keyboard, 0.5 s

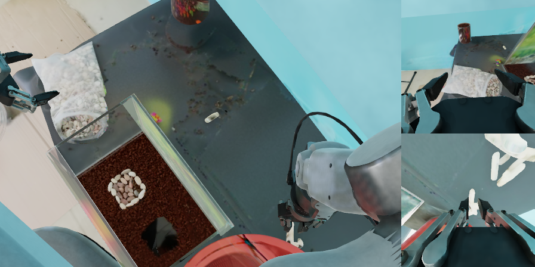R 192 1069 150, -1 98 -20, 100 0 -5, 24. L -319 959 455, 65 58 49, 60 0 -80, 100. Camera 1096, 0 95 32, 100 0 0

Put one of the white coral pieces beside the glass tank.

R> f10 s2 x1
